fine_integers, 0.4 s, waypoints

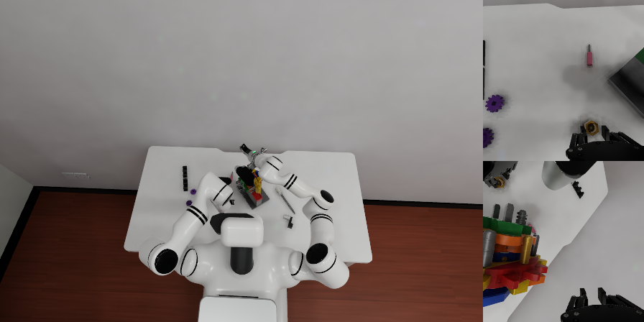R 543 15 262, 65 33 -69, 42 59 69, 23. L 377 100 31, 34 -1 -94, -2 -100 1, 30. Camera -157 -18 1373, 50 3 -87, 4 -100 -2
54324,1468,26208,9155,23088,8046,2289,37714,10006,3107,30820,-289,5439,3019

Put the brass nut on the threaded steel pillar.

54339,1463,26212,9155,23088,8046,2320,38129,9906,1856,30848,-519,5439,2940
